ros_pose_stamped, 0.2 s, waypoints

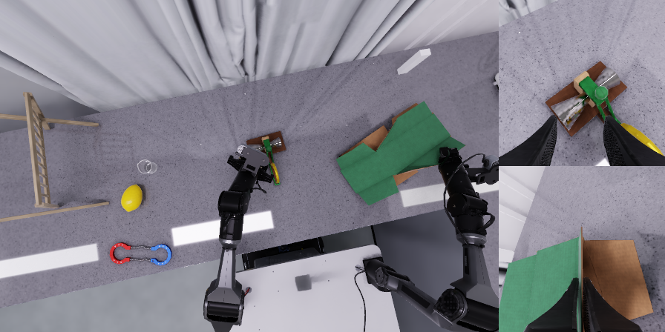R 406 -524 112, 71 -41 -57, -70 -29 -65, 3. L 512 90 126, 54 -38 -75, -60 -80 -2, 41. Camera 430 129 867, 8 -1 -100, -20 -98 0
right_pose: {position: {x: 0.4062, y: -0.5241, z: 0.1123}, orientation: {x: -0.664, y: 0.589, z: -0.452, w: 0.091}}
right_gripper: {position: 0.0029}
left_pose: {position: {x: 0.5118, y: 0.0902, z: 0.1260}, orientation: {x: 0.886, y: -0.296, z: 0.341, w: 0.103}}
left_gripper: {position: 0.0413}

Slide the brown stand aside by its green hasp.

right_pose: {position: {x: 0.4062, y: -0.5241, z: 0.1123}, orientation: {x: -0.665, y: 0.590, z: -0.450, w: 0.092}}
right_gripper: {position: 0.0000}
left_pose: {position: {x: 0.5094, y: 0.0719, z: 0.1311}, orientation: {x: 0.879, y: -0.314, z: 0.335, w: 0.124}}
left_gripper: {position: 0.0425}
